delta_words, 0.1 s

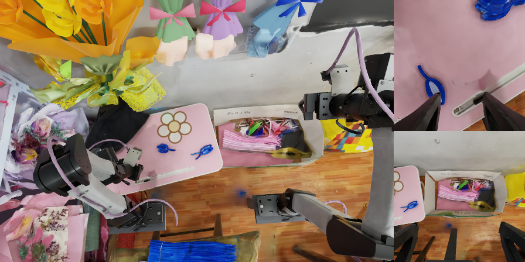R 339 537 244, -3 89 45, 100 0 8, 90. L -287 945 117, 16 95 26, 94 -7 -32, 46. Camera 1029, -1 96 29, 100 1 0

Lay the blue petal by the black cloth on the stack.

R right 0 L left 41 down 21 near 4 tipaway 1 ccw 20 tipleft 4 open 1
